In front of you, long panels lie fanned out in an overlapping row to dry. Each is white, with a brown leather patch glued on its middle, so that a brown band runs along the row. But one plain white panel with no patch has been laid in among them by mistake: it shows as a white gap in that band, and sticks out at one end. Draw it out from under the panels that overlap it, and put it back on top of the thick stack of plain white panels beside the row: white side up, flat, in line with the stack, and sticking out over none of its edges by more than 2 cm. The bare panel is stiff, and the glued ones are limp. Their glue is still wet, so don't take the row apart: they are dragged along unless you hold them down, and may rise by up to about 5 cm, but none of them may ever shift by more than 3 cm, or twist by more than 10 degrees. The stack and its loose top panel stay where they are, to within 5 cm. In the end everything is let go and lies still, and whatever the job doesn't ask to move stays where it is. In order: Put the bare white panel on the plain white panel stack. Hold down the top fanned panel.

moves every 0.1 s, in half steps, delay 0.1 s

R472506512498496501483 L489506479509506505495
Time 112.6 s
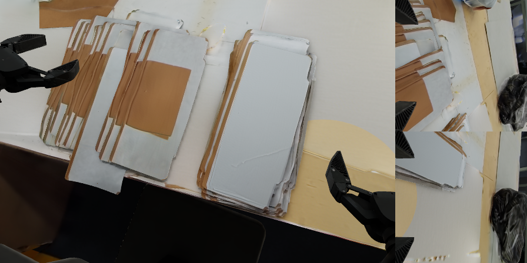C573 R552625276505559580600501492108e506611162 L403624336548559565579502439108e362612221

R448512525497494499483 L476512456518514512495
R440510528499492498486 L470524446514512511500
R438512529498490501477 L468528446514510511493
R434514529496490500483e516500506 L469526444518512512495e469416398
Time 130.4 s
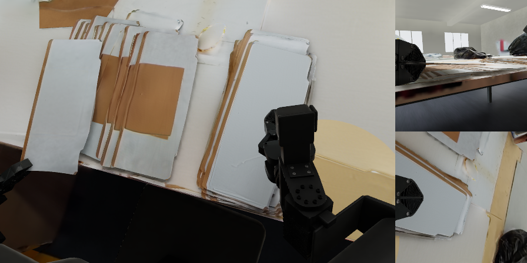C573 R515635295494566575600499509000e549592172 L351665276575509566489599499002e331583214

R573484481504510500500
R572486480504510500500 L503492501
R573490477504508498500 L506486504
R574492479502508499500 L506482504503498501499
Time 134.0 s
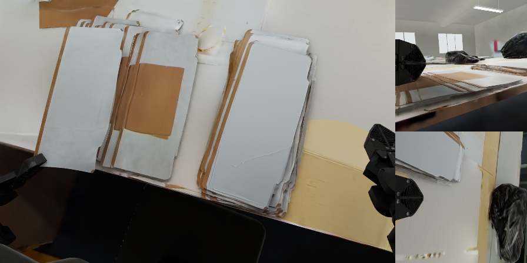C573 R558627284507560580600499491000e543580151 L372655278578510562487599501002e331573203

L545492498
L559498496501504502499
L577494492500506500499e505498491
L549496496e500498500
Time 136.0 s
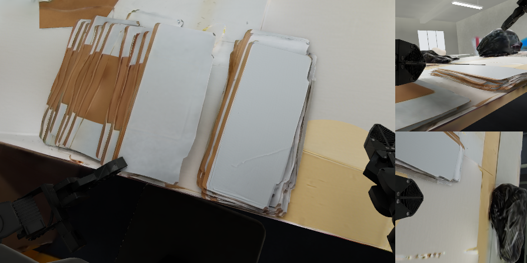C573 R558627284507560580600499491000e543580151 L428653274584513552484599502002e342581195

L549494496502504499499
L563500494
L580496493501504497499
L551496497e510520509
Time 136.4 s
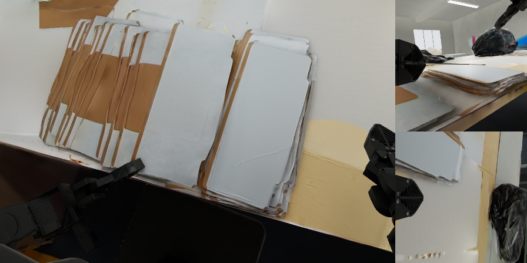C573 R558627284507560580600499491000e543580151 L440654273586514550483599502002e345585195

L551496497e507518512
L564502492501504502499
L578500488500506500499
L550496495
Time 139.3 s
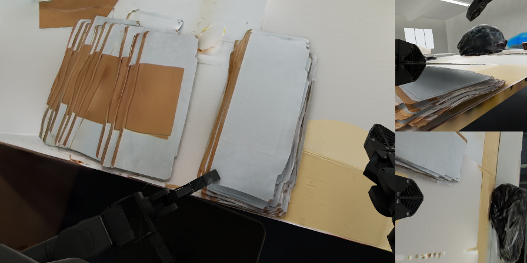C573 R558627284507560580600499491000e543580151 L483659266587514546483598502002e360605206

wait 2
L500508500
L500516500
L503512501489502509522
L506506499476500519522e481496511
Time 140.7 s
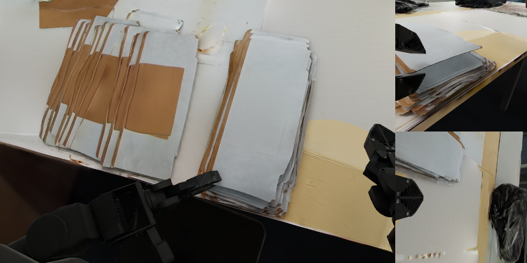C573 R558627284507560580600499491000e543580151 L481663263577554533454584470033e357604207

L480502478e475486502
L488502481
L491502484496502502500
L490502487
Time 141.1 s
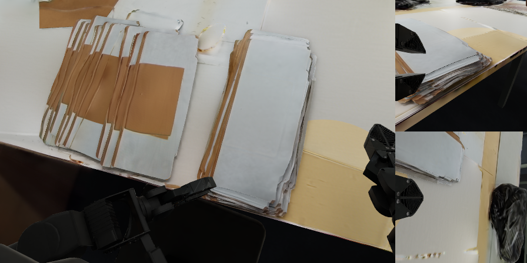C573 R558627284507560580600499491000e543580151 L478663260577555533454583469033e354602207

L489502485
L490502487
L491502489
L491502489499500503500
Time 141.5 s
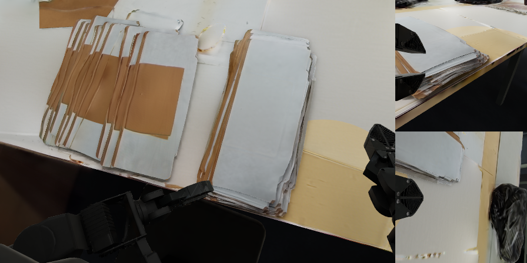C573 R558627284507560580600499491000e543580151 L477663258577556532453582468033e352601206

L491502489
L494500492
L496500495
hold
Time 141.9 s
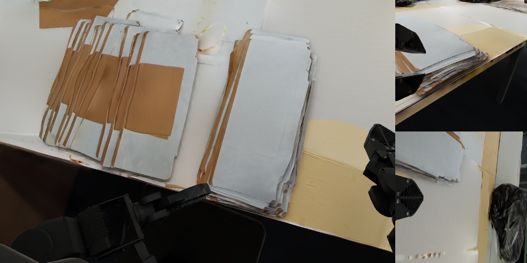C573 R558627284507560580600499491000e543580151 L475663257576557532452582468033e351599206

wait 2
L478470494
L459440492
L450426489
L448426490
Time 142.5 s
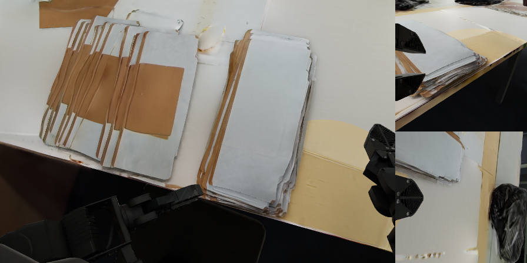C573 R558627284507560580600499491000e543580151 L470655255576556532452582468033e346594205

L466456493
L488486497
hold
hold
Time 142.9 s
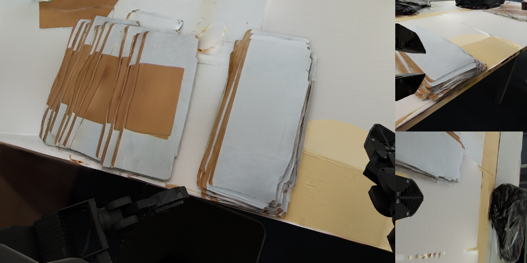C573 R558627284507560580600499491000e543580151 L465648254576556531452582468033e339588206

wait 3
R500500500500500500540
R500500500500500500540
R500500500500500500540
R500500500500500500528
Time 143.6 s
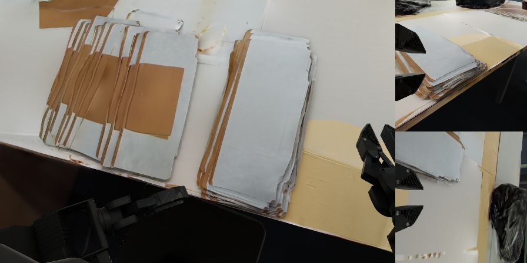C573 R558627284507560580600499491031e543580151 L465648254576557531452582468033e339587206

R500500500500500500516
R500500500500500500508
hold
hold
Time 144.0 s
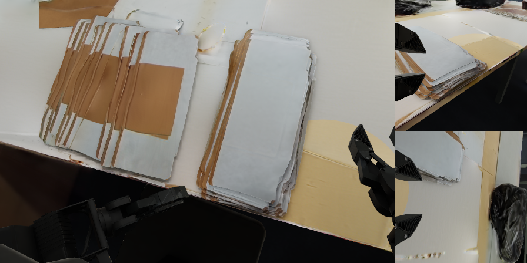C573 R558627284507560580600499491052e543580151 L465648254576557531452582468033e339587206

hold
hold
hold
hold
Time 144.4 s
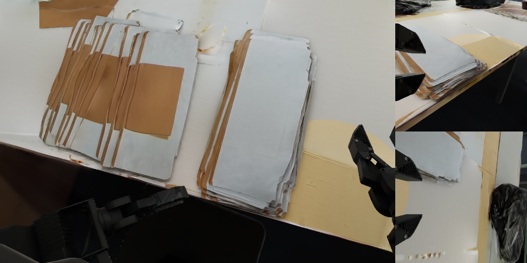C573 R558627284507560580600499491052e543580151 L465648254576557531452582468033e339587206

hold
hold
hold
hold
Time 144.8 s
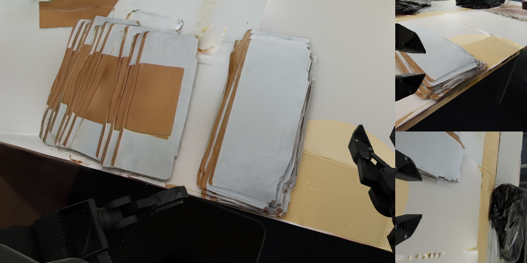C573 R558627284507560580600499491052e543580151 L465648254576557531452582468033e339587206

hold
hold
hold
hold
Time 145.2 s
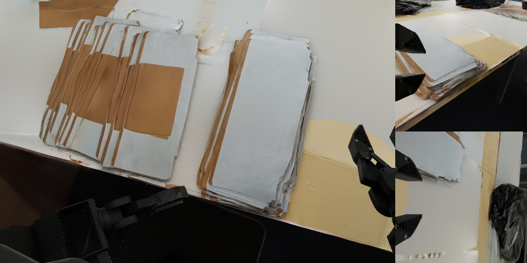C573 R558627284507560580600499491052e543580151 L465648254576557531452582468033e339587206

done
